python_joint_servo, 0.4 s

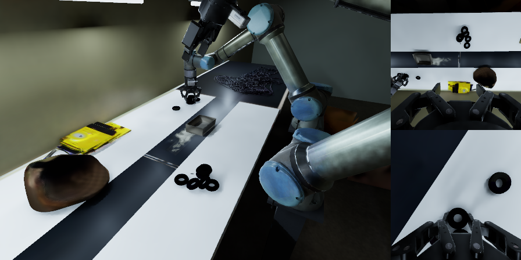R joints 80 -51 86 -125 -90 45, 699 -259 14, 0 0 -100, 82 57 0, 50. L joints 72 -127 113 -103 -83 -16, 367 313 420, 47 -2 -88, 1 100 -2, 87. Camera 67 858 536, 41 -76 -50, -88 -47 0
right.servo_j([1.389, -0.897, 1.497, -2.176, -1.577, 0.788])
right.gripper.move(0.050)
left.servo_j([1.249, -2.224, 1.964, -1.792, -1.446, -0.272])
left.gripper.move(0.087)

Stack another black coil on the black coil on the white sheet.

right.servo_j([1.401, -0.942, 1.453, -2.081, -1.578, 0.799])
right.gripper.move(0.030)
